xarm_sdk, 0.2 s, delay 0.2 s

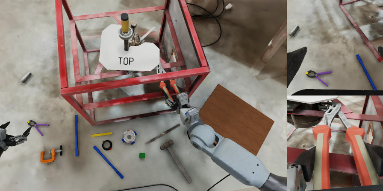R 495 -253 388, 89 20 -41, 25 -96 8, 69. L 420 469 367, 76 -28 -58, -34 -94 0, 101. Camera 170 -26 1297, 32 -9 -94, -14 -99 5
right.set_servo_cartesian([495.1, -252.8, 388.2, 169.3, -65.6, 24.4])
right.set_gripper_position(576)
left.set_servo_cartesian([420.3, 468.8, 367.2, -179.8, -54.3, -20.2])
left.set_gripper_position(850)

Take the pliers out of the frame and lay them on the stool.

right.set_servo_cartesian([453.2, -258.0, 396.4, 169.6, -64.9, 24.9])
right.set_gripper_position(228)
